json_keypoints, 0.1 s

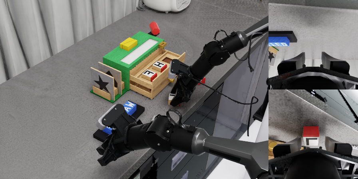R 277 -47 29, 43 28 -86, -52 85 1, 56. L 256 325 117, 74 6 -67, -8 100 0, 40. Camera -188 752 806, 49 -60 -63, -78 -63 0
{"right": {"points": [225.8, -80.5, 132.2, 296.9, -79.9, 28.3, 256.8, -14.7, 29.4]}, "left": {"points": [166.5, 317.9, 196.5, 253.5, 354.5, 116.6, 258.1, 295.0, 116.7]}}

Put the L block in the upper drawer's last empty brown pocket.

{"right": {"points": [226.3, -84.4, 130.5, 297.3, -85.1, 26.5, 257.9, -19.4, 27.3]}, "left": {"points": [166.3, 317.9, 196.6, 253.4, 354.9, 116.9, 258.1, 294.5, 116.9]}}
